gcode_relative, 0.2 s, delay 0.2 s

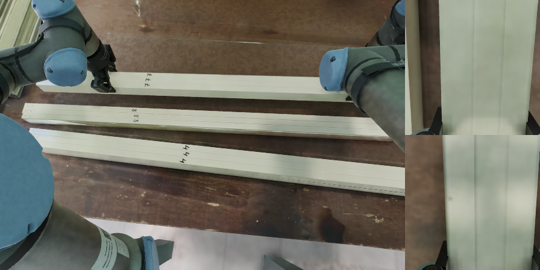R 579 -338 83, -1 -1 -100, -100 -5 1, 54. L 541 363 85, -1 0 -100, 100 6 -1, 54. Camera 164 -21 783, 31 11 -94, 13 -99 -8

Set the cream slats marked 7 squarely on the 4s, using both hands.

T1 G91 G1 X-9.8 Y-1.2 Z7.2 A0.2 B-0.4 C-0.4 S14.4
T2 G91 G1 X-7.2 Y-1.3 Z6.8 A0.0 B0.0 C0.0 S13.3
